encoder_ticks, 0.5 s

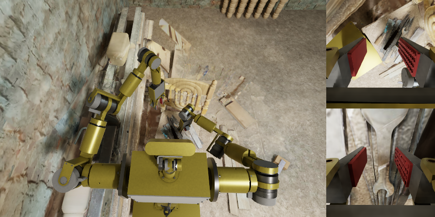R joints -55 105 -144 50 24 -82 21, 484 -125 45, -3 6 -100, -50 87 7, 40. L joints -25 106 140 27 -74 -126 81, 451 66 489, -3 -2 -100, 79 -61 -1, 46. Camera -151 12 1445, 52 2 -86, 3 -100 -1
1425,3245,406,2619,2322,1116,2282,40,1768,3255,3645,2355,1204,617,2969,46

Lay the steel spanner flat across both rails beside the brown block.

1428,3251,381,2566,2339,1163,2280,40,1770,3248,3644,2365,1204,619,2964,45
